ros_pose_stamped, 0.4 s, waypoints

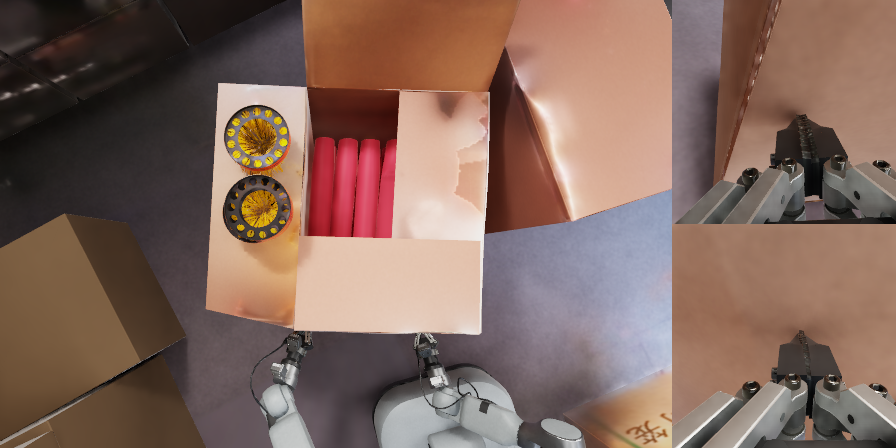R 420 31 385, 93 -1 -37, 12 -94 31, 0. L 528 406 460, 66 -49 -57, -34 -87 35, 0. Camera 723 268 1794, 8 -2 -100, -24 -97 0
right_pose: {position: {x: 0.4197, y: 0.0310, z: 0.3851}, orientation: {x: 0.817, y: 0.138, z: 0.550, w: 0.098}}
right_gripper: {position: 0.0000}
left_pose: {position: {x: 0.5285, y: 0.4055, z: 0.4604}, orientation: {x: 0.882, y: -0.086, z: 0.398, w: 0.238}}
left_gripper: {position: 0.0000}

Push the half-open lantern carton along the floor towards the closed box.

right_pose: {position: {x: 0.4360, y: 0.0372, z: 0.3985}, orientation: {x: 0.812, y: 0.133, z: 0.560, w: 0.094}}
left_pose: {position: {x: 0.5510, y: 0.4036, z: 0.4844}, orientation: {x: 0.872, y: -0.089, z: 0.418, w: 0.240}}
